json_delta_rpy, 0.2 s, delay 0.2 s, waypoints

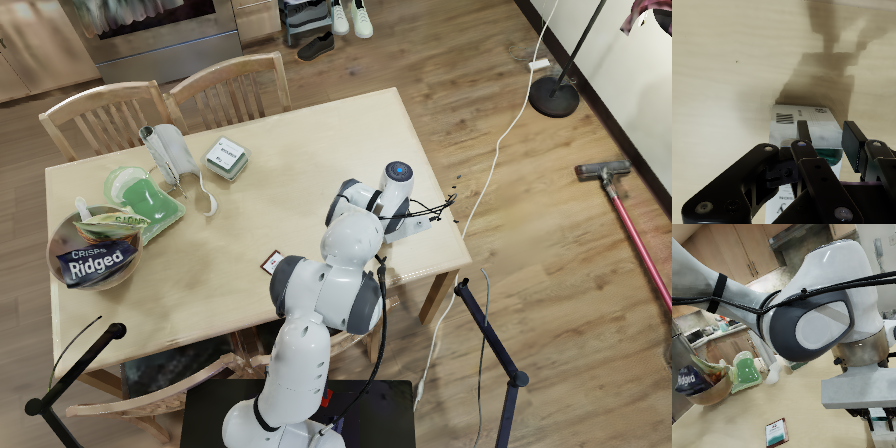R 614 -264 122, 1 2 -100, -35 93 2, 30. Camera -100 -114 1575, 45 0 -89, -1 -100 -1

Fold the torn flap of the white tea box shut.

{"arm": {"position": {"x": 32.1, "y": 5.6, "z": -16.0}, "rotation": {"roll": -1.3, "pitch": 0.8, "yaw": -1.1}}}
